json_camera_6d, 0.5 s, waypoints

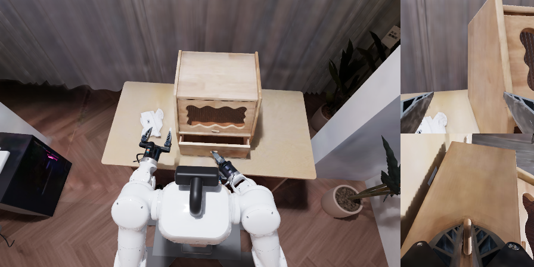R 75 105 1232, -59 -64 49, -21 -47 -86, 9. L -193 -7 1133, 23 -84 49, 97 20 -11, 85. Camera 1224, 0 -47 -88
{"right": {"position": [0.075, 0.105, 1.232], "rotation": [-0.784, 0.604, -0.142, -0.205, -0.468, -0.860], "gripper": 0.009}, "left": {"position": [-0.193, -0.007, 1.133], "rotation": [0.008, -0.498, -0.867, 0.974, 0.200, -0.106], "gripper": 0.085}}

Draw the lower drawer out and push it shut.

{"right": {"position": [0.072, 0.158, 1.203], "rotation": [-0.782, 0.606, -0.147, -0.203, -0.470, -0.859], "gripper": 0.000}, "left": {"position": [-0.193, -0.007, 1.132], "rotation": [0.008, -0.498, -0.867, 0.974, 0.200, -0.106], "gripper": 0.086}}
